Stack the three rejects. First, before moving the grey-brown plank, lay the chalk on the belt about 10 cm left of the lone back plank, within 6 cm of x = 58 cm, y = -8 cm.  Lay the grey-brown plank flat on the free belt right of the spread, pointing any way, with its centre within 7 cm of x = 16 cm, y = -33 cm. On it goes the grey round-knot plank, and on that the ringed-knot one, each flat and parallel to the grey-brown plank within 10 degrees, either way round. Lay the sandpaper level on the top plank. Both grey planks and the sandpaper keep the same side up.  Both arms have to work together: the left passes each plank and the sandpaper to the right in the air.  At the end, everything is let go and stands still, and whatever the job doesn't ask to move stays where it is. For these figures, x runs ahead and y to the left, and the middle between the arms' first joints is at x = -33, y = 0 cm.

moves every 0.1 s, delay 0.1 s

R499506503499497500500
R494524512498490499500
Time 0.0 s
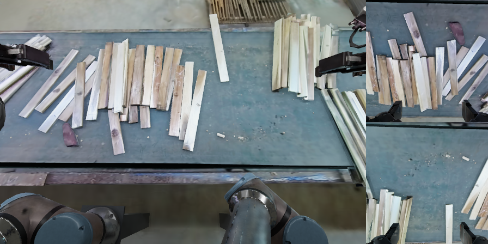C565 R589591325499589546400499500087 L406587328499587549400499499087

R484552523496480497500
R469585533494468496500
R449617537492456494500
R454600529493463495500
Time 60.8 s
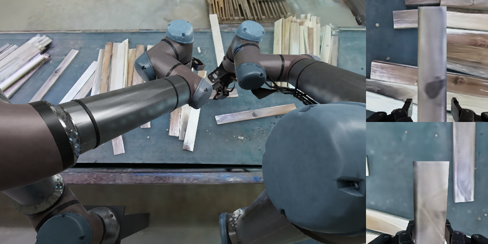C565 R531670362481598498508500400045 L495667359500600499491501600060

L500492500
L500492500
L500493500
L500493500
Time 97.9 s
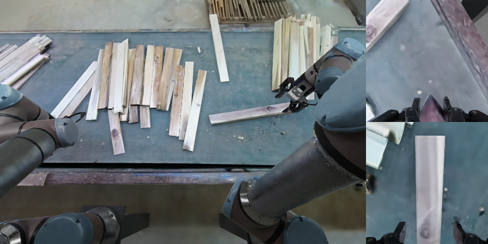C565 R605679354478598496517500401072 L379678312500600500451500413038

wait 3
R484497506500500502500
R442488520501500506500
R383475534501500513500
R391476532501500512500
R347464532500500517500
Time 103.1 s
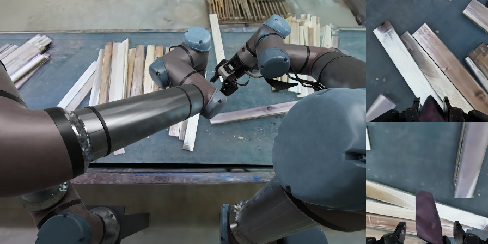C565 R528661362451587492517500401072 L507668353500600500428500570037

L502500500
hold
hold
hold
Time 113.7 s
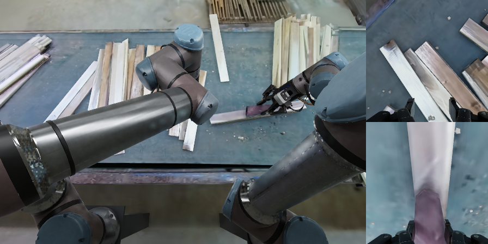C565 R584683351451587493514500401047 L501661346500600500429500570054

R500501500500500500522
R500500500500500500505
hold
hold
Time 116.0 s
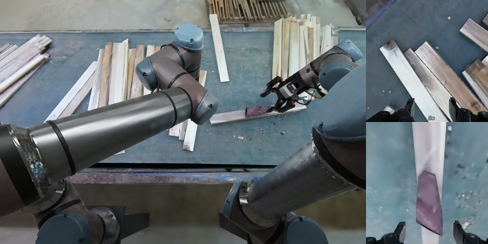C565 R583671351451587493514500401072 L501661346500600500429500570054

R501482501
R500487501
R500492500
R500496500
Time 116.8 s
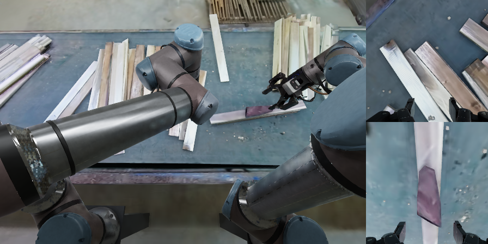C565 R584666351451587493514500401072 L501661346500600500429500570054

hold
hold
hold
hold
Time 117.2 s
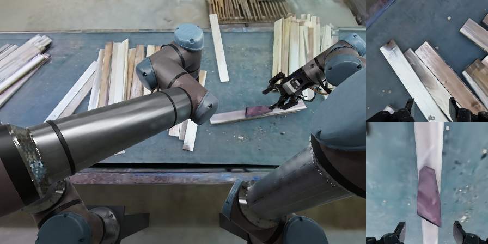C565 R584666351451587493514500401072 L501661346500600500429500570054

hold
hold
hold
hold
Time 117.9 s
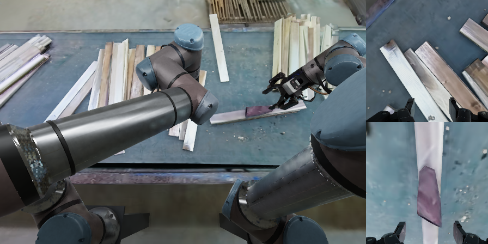C565 R584666351451587493514500401072 L501661346500600500429500570054

done
